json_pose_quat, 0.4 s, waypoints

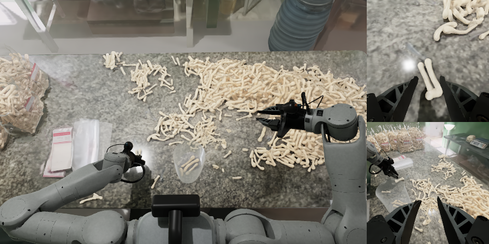R 398 -294 371, 38 75 -54, 89 -45 0, 32. L 359 212 54, 46 -11 -88, -24 -97 0, 40. Camera -23 -37 1195, 44 2 -90, 0 -100 -2
{"right": {"position": [0.398, -0.294, 0.371], "rotation": [0.253, -0.746, -0.460, -0.409], "gripper": 0.032}, "left": {"position": [0.359, 0.212, 0.054], "rotation": [0.029, 0.963, -0.116, 0.243], "gripper": 0.040}}

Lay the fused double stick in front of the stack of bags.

{"right": {"gripper": 0.033}, "left": {"position": [0.362, 0.208, 0.048], "rotation": [0.024, 0.965, -0.100, 0.241], "gripper": 0.041}}
